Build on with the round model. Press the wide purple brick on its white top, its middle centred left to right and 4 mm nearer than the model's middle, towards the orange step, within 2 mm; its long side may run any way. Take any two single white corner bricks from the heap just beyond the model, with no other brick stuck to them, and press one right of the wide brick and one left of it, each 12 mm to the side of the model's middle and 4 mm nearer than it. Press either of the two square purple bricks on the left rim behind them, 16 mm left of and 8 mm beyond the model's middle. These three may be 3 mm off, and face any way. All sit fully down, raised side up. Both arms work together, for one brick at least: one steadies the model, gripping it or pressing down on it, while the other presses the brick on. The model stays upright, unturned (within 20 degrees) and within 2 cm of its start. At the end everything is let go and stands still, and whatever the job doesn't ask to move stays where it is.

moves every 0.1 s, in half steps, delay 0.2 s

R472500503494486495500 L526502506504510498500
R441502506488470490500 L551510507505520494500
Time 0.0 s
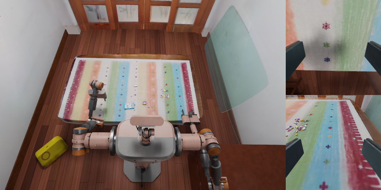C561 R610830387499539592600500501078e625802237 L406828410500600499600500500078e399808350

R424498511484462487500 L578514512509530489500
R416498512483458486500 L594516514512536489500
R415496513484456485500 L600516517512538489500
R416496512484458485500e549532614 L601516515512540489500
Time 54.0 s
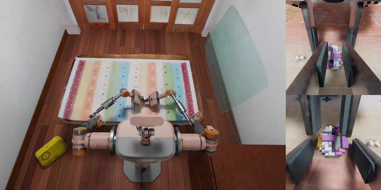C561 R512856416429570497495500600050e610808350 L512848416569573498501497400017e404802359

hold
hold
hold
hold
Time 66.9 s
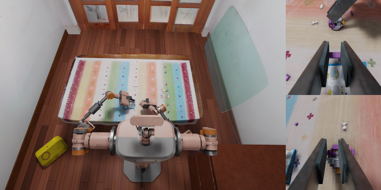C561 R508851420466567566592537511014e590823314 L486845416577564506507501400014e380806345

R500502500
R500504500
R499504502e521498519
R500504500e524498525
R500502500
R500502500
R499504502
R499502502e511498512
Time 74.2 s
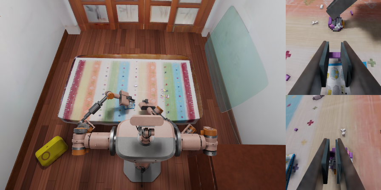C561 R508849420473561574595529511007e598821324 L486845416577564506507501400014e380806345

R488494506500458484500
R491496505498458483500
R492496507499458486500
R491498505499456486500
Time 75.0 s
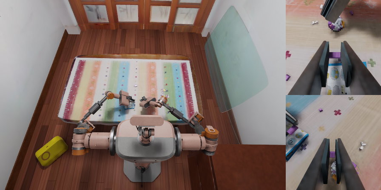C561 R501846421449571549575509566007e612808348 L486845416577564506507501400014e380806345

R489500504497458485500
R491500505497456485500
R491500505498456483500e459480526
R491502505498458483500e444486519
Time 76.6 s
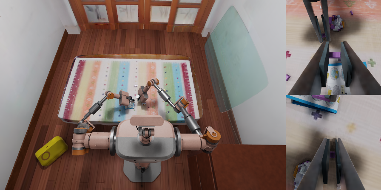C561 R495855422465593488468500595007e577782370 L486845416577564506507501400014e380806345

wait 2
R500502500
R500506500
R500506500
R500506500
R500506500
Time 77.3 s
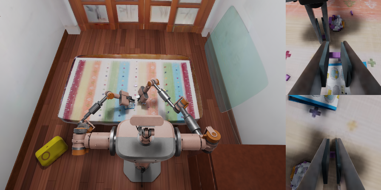C561 R495855422465593489468500595007e576782369 L486845416577564506507501400014e380806345

R500506500
R500504500
R500504500
R500504500
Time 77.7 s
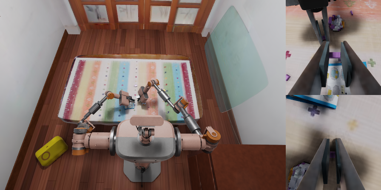C561 R495856422465593489468500595007e576782369 L486845416577564506507501400014e380806345

R501504498
R501504498
R500506500
R500506500e491504492
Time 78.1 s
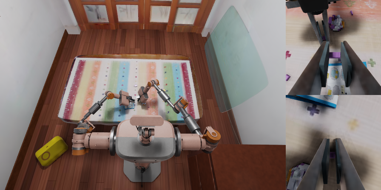C561 R495857422465593488468500595007e575782369 L486845416577564506507501400014e380806345

R500500500
R500500500
R503500500
hold
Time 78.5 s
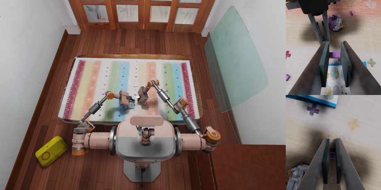C561 R495857422465593488468500595007e575783368 L486845416577564506507501400014e380806345

hold
R501500498500500500508
R501500498500500500508
hold
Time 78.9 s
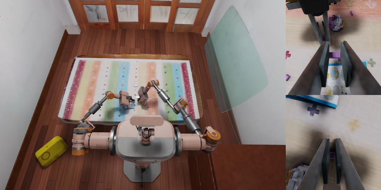C561 R495857422464593489468499595012e575783368 L486845416577564506507501400014e380806345

hold
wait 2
R500470500499506507500
R500440500497512513500
R529442493497520526534
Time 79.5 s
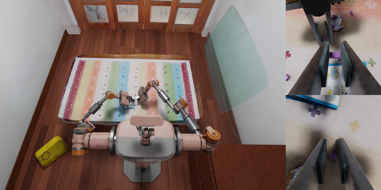C561 R495855422463592489470499595014e579786367 L486845416577564506507501400014e380806345

R558454483497526536534
R580480477495528537515
R589502476494528536500
R561516482495522529500
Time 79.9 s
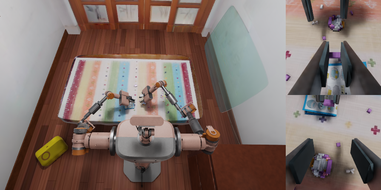C561 R504845419442581494487498599048e597797361 L486845416577564506507501400014e380806345

R536532491495518522500
R515524497498510512500
R505516497
R500506500
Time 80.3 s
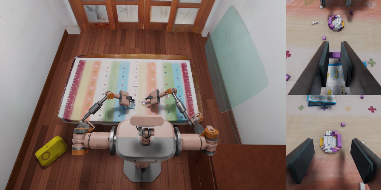C561 R514850416429571500501500600048e610808349 L486845416577564506507501400014e380806345

hold
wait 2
R496510499 L524500502497502503500
R490522500 L549502503498506506500
R490524500 L574500504498510509500
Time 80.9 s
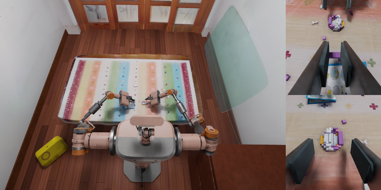C561 R514850417429570501501499600048e610809347 L486845416576564506507501400014e382806347

R491520498 L589500505495510509500
R493514499500498500494 L587500504495510509500
R496510499500498500494 L579502505495508509500
R497506500500500500484 L557508503498508506500
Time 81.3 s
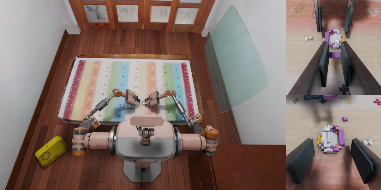C561 R512854417429570501501499600047e609810347 L501846417572569499500498400014e394803355

R500502500500500500486 L537514502499506504500
R500500500500500500494 L516516500500500503500
L502514494504496501500
L498510496
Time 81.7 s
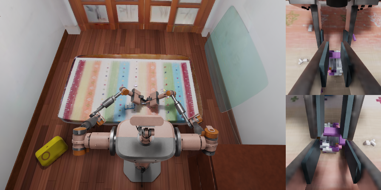C561 R512855417429570501500499600032e608810347 L512848418569572495496497400014e404801360

L500504497
hold
hold
hold
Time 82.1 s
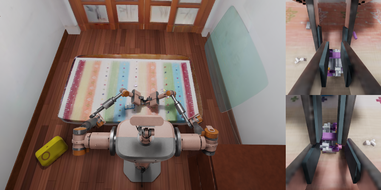C561 R512855417429570501500499600032e608810347 L512849417569572497497498400014e404802359

L494502498
L487504497
L490504497503498500500
L495506496
L498508496502498501500
L498506496
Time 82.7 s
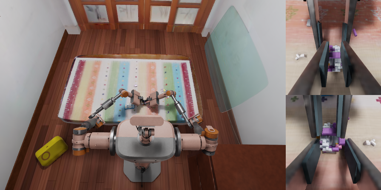C561 R512855417429570501500499600032e608810347 L510850416569572498498499400014e402803358

L500502497
L500500500
hold
hold
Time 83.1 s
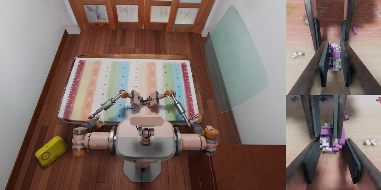C561 R512855417429570501500499600032e608810347 L510851416569573499499500400014e402803357

L501502498501498498500
L503504500
L501504498
L500504500503498500500
L498504499
L500504497
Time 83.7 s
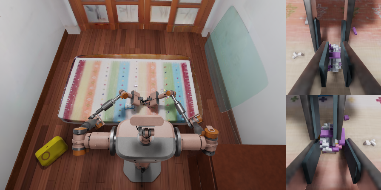C561 R512855417429570501500499600032e608810347 L510851416569572501500501400014e402804356

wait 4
L498500499
L497500497
hold
hold
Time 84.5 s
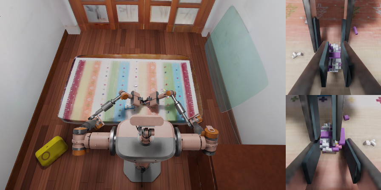C561 R512855417429570501500499600032e608810347 L510851416569572502501502400014e401805355

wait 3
L500502500
hold
L500502500
L499504502
L499504502
L498506499
L498506499
L500500500
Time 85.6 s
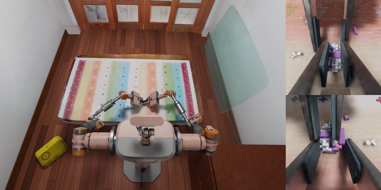C561 R512855417429570501500499600032e608810347 L510851416570571502501502400014e401805355

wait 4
L498502499500504500500
L497500497500506500500
L497500497500506500500
hold
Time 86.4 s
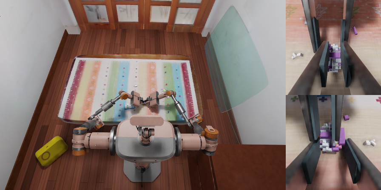C561 R512855417429570501500499600032e608810347 L510851415570571501499502400014e401805355

hold
hold
hold
hold
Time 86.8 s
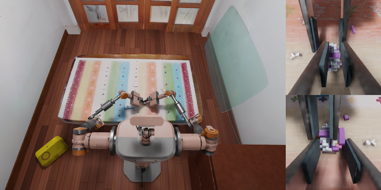C561 R512855417429570501500499600032e608810347 L510851415570571499497502400014e401804356

L499500502
L499502502
L500502503
hold
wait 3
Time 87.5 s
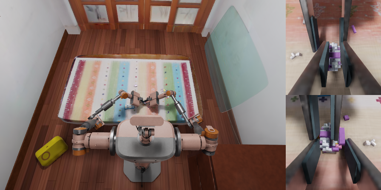C561 R512855417429570501500499600032e608810347 L510852415570572499497502400014e401804356

hold
hold
hold
L500502500
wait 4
L500496500
L499492502
L500492500500500500514
L501494498
L500484500498498499496
L502470501498498499492
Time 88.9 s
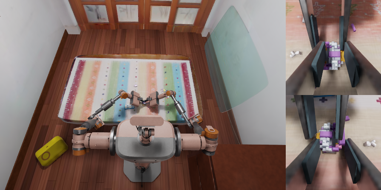C561 R511855417429570501500499600032e608810347 L509852415569572499497502400028e401804356

L487480513499490502500
L470496525499480504500
L458506533498476506505
L455506533497474507505
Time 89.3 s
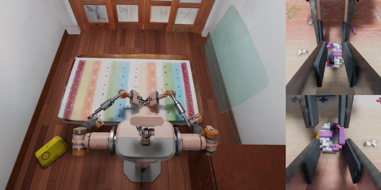C561 R511855417429570501500499600032e608810347 L506849418568573504505501400020e399804356

L470514525498476506500
L486520511499482504500
L496520502499490502500
L502514501500494503500
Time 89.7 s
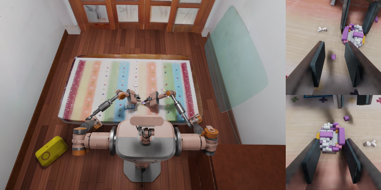C561 R511855417429570501500499600032e608810347 L499852424563577514522499403025e397805354

L503508500
hold
hold
hold
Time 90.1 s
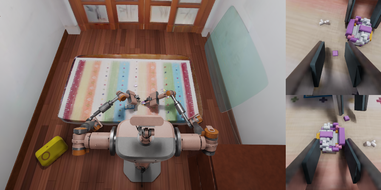C561 R511855417429570501500499600032e608810347 L498854424561578516525500403025e397806352

hold
L503500500500500500489
L503502500500500500489
L503504500
L501504498
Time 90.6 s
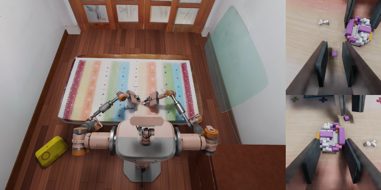C561 R511855417429570501500499600032e608810347 L499854424561578516525500403017e397806352

L501504498500498500500
L502504501
L502504501500498503500
L502504501
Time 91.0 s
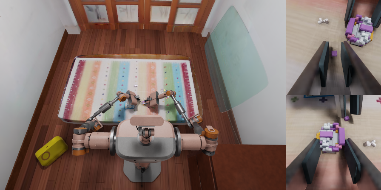C561 R511855417429570501500499600032e608810347 L499855423561578516526500403015e398807352

L500504500
L500504500500498500500
L500504500
L501506498
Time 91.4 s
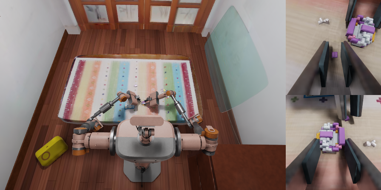C561 R511855417429570501500499600032e608810347 L499856424560578517527500404015e398807352

L500504500
L500504500
L498504499
L498504499
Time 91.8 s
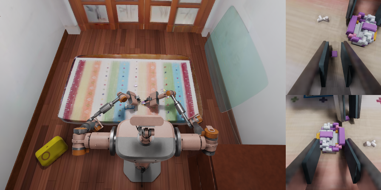C561 R511855417429570501500499600032e608810347 L499856424560578517528500404015e398807351

L500500500
L500500500
hold
hold
L500502500500500500491
L500500500500500500491
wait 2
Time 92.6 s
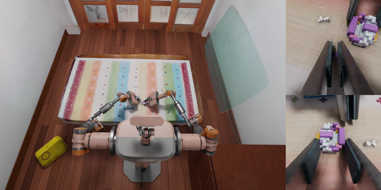C561 R511855417429570501500499600032e608810347 L499856424560578518528500404006e398807351

hold
L501478498498508499506
L503456497497516500500
L518454494496528499500
L533460491496540499500
L535478492493536499500
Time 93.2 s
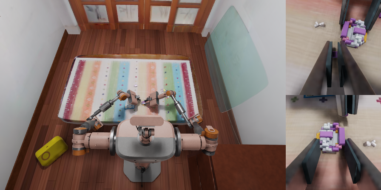C561 R511855417429570501500499600032e608810347 L500851422562578508515499401006e400803357

L531494494494532501500
L515504494500514500500
L501508496
L498506496
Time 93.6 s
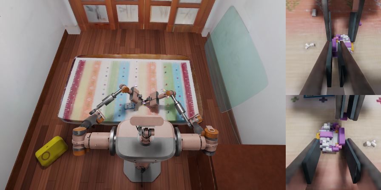C561 R511855417429570501500499600032e608810347 L507848420562578492493496400006e405796365

hold
hold
hold
L500504500503496500500
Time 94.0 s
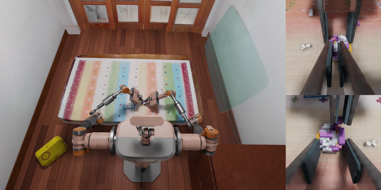C561 R511855417429570501500499600032e608810347 L506850419562578493493496400006e404797364

L498510499506496499500
L497512495506496499500
L497510495
L498506496
hold
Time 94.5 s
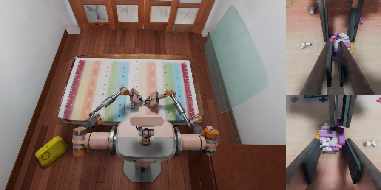C561 R511855417429570501500499600032e608810347 L506851419562578497496499400006e403799362

hold
hold
L498502499
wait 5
L500500497
hold
hold
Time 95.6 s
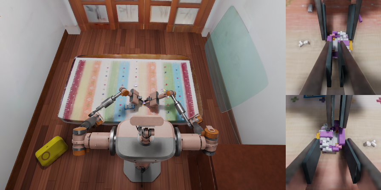C561 R511855417429570501500499600032e608810347 L506852419562578497496499400006e402800361

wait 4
L500502500
L500504500
hold
L498504499
L498504499
L498504499
L500506500
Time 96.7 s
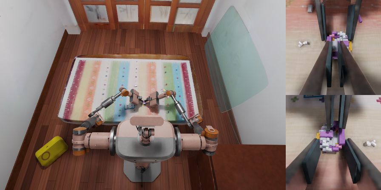C561 R511855417429570501500499600032e608810347 L506852418563578498497500400006e402800361

L500500500
L500500500
hold
hold
L497500500
hold
hold
hold
hold
hold
L498498499
L497498500
hold
hold
hold
hold
hold
L501500498
hold
hold
hold
hold
L503500500
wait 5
L502498501
L504496501
hold
hold
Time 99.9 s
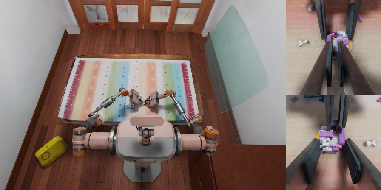C561 R511855417429570501500499600032e608810347 L505852418562578498497500400006e402800361

hold
hold
L500502500
hold
L498502499
hold
L500502500
L499504502
L500504500
L500506500
L500506500
L500500500
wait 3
L500500500
L499498502
L499496502500500500514
L500496500
R500500500498500499517 L500484500500500500496
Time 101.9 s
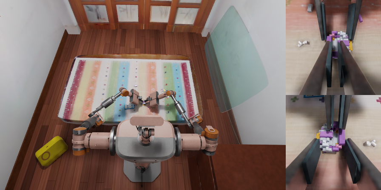C561 R511855417429570500500499600032e608810347 L506852419562578498497500400011e402800361

R500500500500500500517 L500470500500500500492
R500500500500500500505 L486466499
L470466496
R514482501 L460464496500500500518
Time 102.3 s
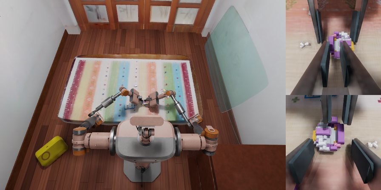C561 R511855417429570500500500600049e608810347 L505848418562578497496499400012e400799362

R527462501 L457460496500500500518
R539452506 L463466498
R545452508 L470474499
R541460507 L484486500
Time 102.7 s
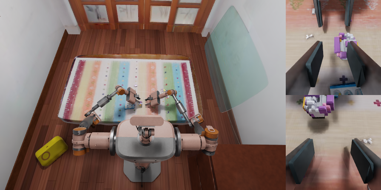C561 R515851416429570500500500600049e610809347 L497842417562579497496499400030e395798362

R532468505 L494494501
R517484504
R506496502
hold
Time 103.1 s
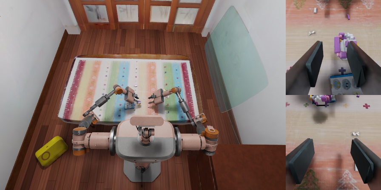C561 R522843418429570500500500600049e616808348 L494839417562579497497499400030e392797362

hold
L515512504498498496500
L531526510499496492500
L536530513498494490500
L535530511496494492500
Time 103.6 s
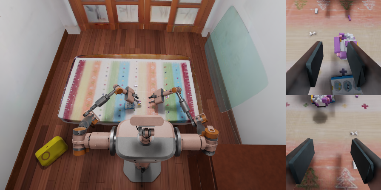C561 R522843418429570500500500600049e616808348 L497841418564577498498499400030e393798361

L534530512496494492500
L535532511498494490500
L529532508498494490500
L526530506498496493500
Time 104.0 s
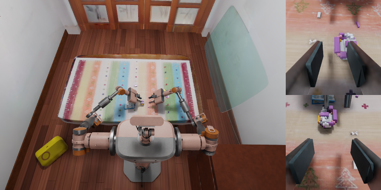C561 R522843418429570500500500600049e616808348 L504847421569572500502497400030e399801359

L516518503
L506506499
hold
hold
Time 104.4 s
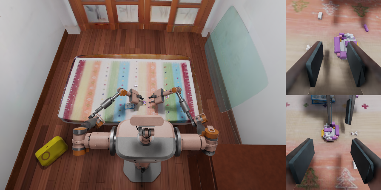C561 R522843418429570500500500600049e616808348 L507851422571570500504496400030e402803358

hold
L500504500
L500506500
L500506500
hold
L500502500
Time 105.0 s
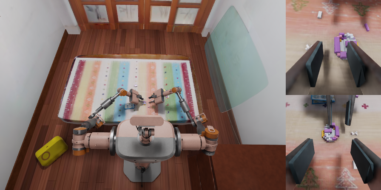C561 R522843418429570500500500600049e616808348 L507852422571570500504496400030e402803358

L500504500
L500504500
L500504500
L500500500
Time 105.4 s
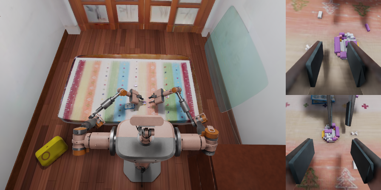C561 R522843418429570500500500600049e616808348 L508852422572570500504496400030e402803358

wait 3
R486514499499498507500
R470528496499494514500
R463538495499494517500
R461540494498496519500
R467534494497496516500
